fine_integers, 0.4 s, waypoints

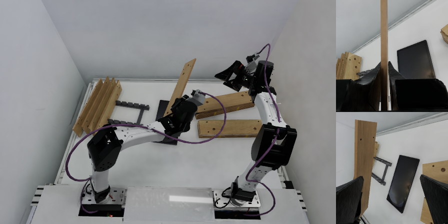R 485 -249 309, 75 60 -27, 23 -62 -75, 92. L 386 -38 266, 99 -4 -15, -12 -80 -59, 8. Camera -178 -6 972, 57 2 -82, 2 -100 -1
48529,-24888,30942,-19797,2176,-10622,9172,38620,-3753,26624,-20089,7135,-17428,818

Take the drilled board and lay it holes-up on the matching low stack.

47641,-24537,31359,-19615,2276,-10516,9180,38553,-3607,27611,-20073,6658,-17676,0
